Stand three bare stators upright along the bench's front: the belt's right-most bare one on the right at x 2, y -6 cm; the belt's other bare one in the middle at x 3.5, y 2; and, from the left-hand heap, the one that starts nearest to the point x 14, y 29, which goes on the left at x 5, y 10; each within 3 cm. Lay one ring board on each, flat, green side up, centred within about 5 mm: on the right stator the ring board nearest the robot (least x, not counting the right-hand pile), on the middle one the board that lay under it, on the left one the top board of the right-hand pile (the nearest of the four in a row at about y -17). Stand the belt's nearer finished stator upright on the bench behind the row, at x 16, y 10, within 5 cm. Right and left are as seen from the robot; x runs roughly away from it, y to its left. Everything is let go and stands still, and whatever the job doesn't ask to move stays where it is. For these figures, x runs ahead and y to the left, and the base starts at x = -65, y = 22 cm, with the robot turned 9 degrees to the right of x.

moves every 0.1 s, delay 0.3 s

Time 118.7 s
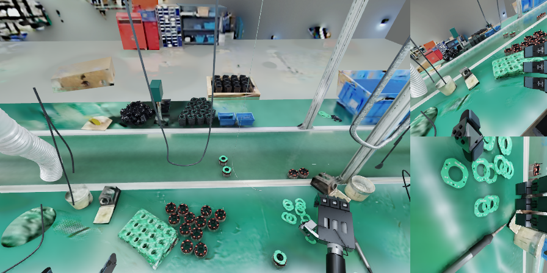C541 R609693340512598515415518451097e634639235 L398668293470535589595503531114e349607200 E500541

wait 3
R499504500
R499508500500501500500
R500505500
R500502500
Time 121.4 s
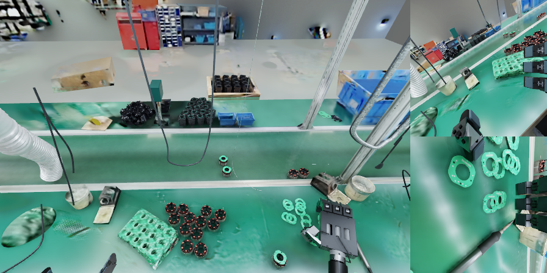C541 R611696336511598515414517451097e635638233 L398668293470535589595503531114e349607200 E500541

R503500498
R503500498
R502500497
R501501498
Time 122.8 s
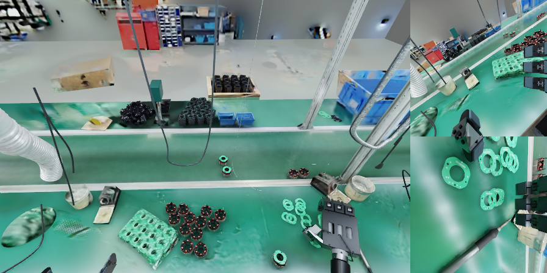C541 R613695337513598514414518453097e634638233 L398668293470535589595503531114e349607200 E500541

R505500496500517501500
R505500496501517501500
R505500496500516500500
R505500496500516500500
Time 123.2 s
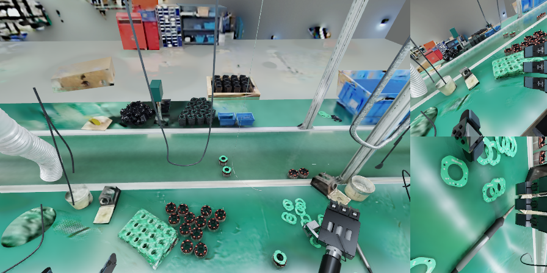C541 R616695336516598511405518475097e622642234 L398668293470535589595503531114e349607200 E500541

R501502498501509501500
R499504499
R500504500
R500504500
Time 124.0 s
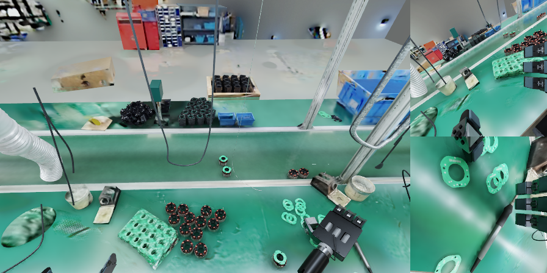C541 R618696334517598508402517498097e608644239 L398668293470535589595503531114e349607200 E500541

R501501487
R501500489
R501500490
R501500491
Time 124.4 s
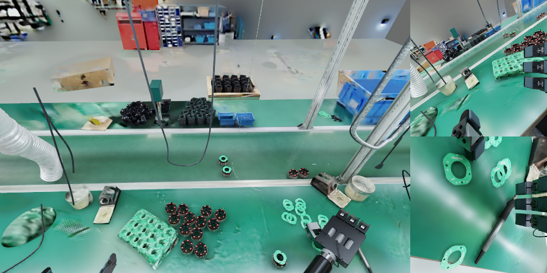C541 R618697329517598508402518498097e609644236 L398668293470535589595503531114e349607200 E500541

R501500492
R501501493
R501501493
R501500493
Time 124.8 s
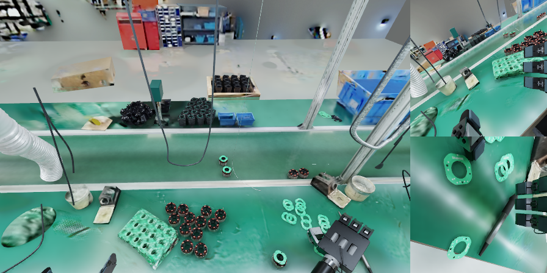C541 R619696325517598508402518498097e610643233 L398668293470535589595503531114e349607200 E500541

R501500495
R501501496
R500501496
R500500496
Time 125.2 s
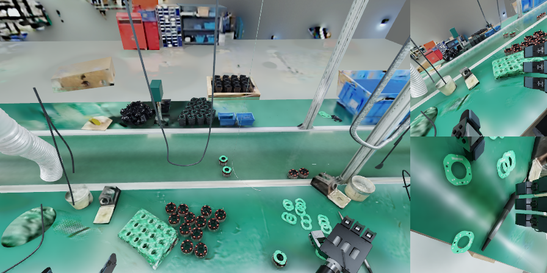C541 R619696322517598508402518498097e611642231 L398668293470535589595503531114e349607200 E500541

R500500496
R501500496
R501500496
R501501496
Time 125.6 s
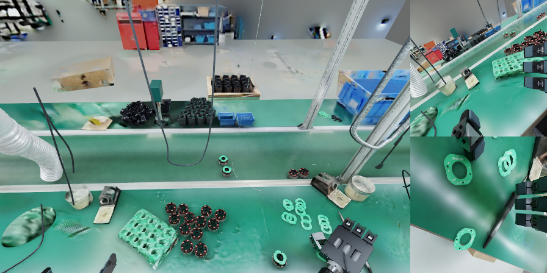C541 R619696321517598508402518498097e611642230 L398668293470535589595503531114e349607200 E500541

R500501497
R500500497
R500500497
R501500497
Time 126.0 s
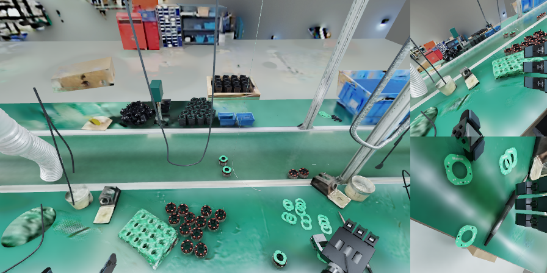C541 R619696320517598508402517498097e611642229 L398668293470535589595503531114e349607200 E500541

R501500497
R500500497
R500501497
R501501497
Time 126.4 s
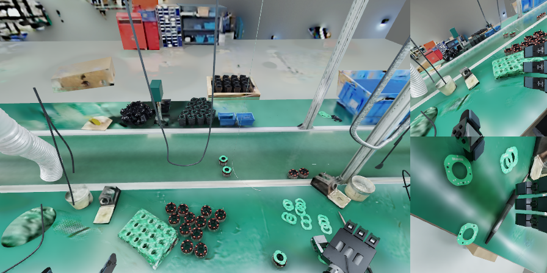C541 R619696318517598508402517498097e612641229 L398668293470535589595503531114e349607200 E500541

R501500498
hold
hold
hold
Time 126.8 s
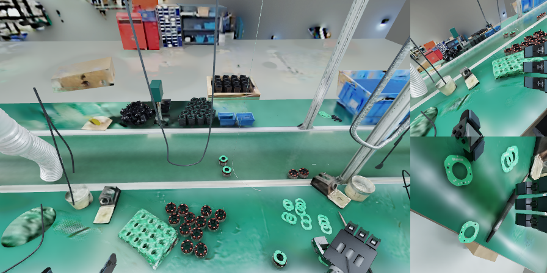C541 R619696317517598508402517498097e612641228 L398668293470535589595503531114e349607200 E500541

R500500497
R500500495
R501500491
R501500488
R501500488
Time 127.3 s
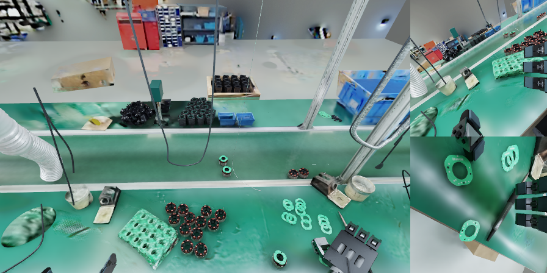C541 R620696317517598508402518498097e612641227 L398668293470535589595503531114e349607200 E500541

R501501490
R501501490
R501500491
R501500492
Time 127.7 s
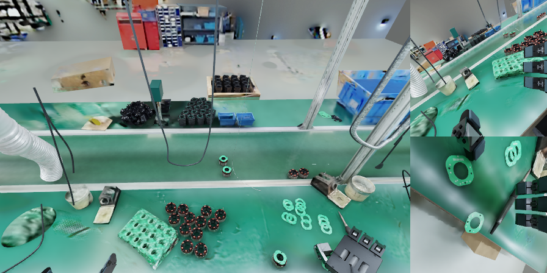C541 R620697312517598508402518498097e613640225 L398668293470535589595503531114e349607200 E500541

R501500492
R501500493
R501500493
R500500495
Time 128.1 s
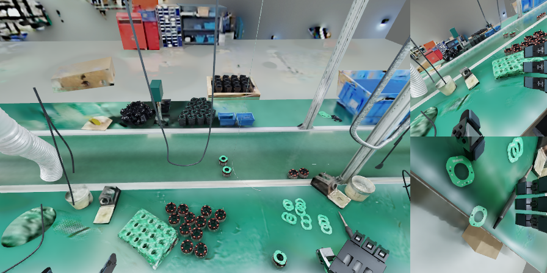C541 R620697309517598508402518498097e613639223 L398668293470535589595503531114e349607200 E500541

R500501496
R500500496
R500500496
R501500496
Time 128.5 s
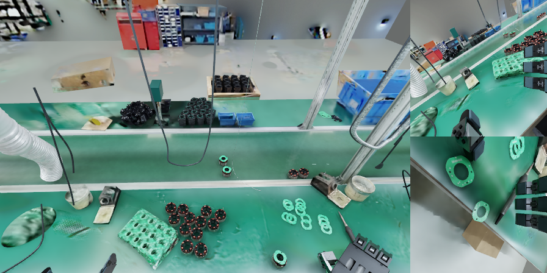C541 R621696306517598508402518498097e614638221 L398668293470535589595503531114e349607200 E500541

R501500496
R500500496
R500500497
R501500498
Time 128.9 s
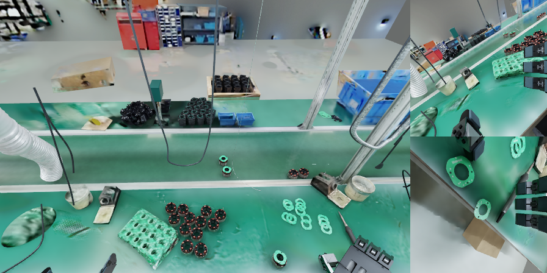C541 R621696305517598508402517498097e614638220 L398668293470535589595503531114e349607200 E500541

R501500497
R500500497
R500500497
R500500497
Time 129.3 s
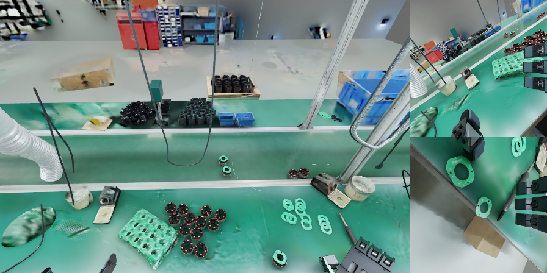C541 R621696304517598508402518498097e614637219 L398668293470535589595503531114e349607200 E500541

R500500497
R501500497
R501500497
R500500498
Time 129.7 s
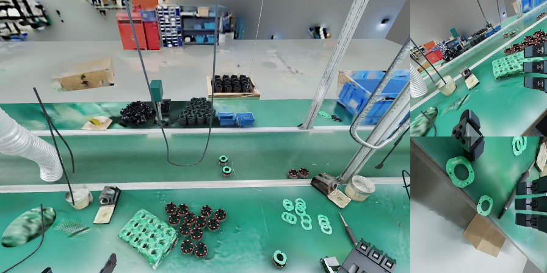C541 R621696302517598508402518498097e614637219 L398668293470535589595503531114e349607200 E500541

hold
hold
hold
hold
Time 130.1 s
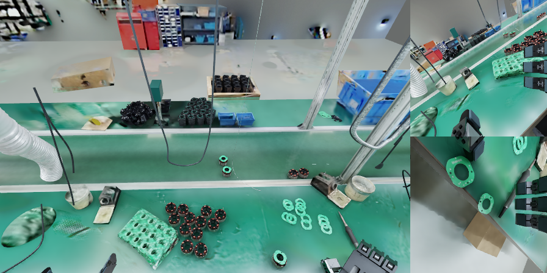C541 R621696301517598508402518498097e615637218 L398668293470535589595503531114e349607200 E500541

R500498502500500500476
R500495504500500500476
R500490505
R500487505
R500487504
R500487504
R500488504
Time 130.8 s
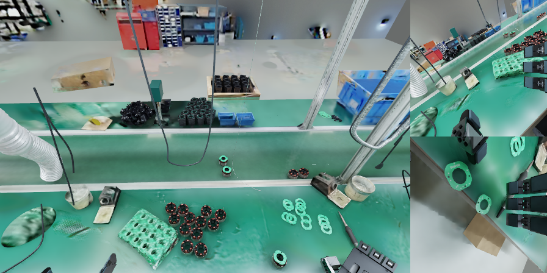C541 R620694302517598507402517498072e615637218 L398668293470535589595503531114e349607200 E500541

R500488504
R500487504
R500487504
R500487504
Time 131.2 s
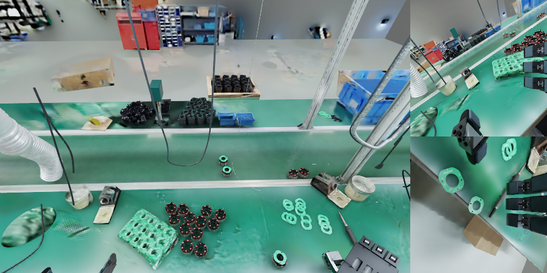C541 R620689304517598507402517498073e617636217 L398668293470535589595503531114e349607200 E500541

R500488503
R500494502
hold
hold
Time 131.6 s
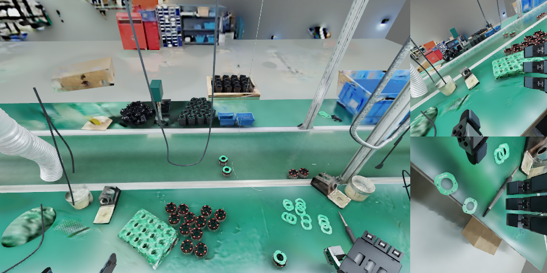C541 R620683306517598507402517498073e618635216 L398668293470535589595503531114e349607200 E500541

hold
R501501504499499500500e502501502
R503503516498495500500e509502506
R505506531498491500500e519503512
R505507543497487501500e526503518
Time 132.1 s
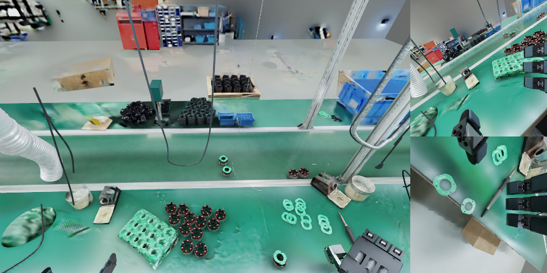C541 R620682306517598507402517498073e619635217 L398668293470535589595503531114e349607200 E500541

R504505553496483501500e533502522
R503502558496480500500e538499526
R500498557495479499500e539497528
R497494554495479498500e538494529
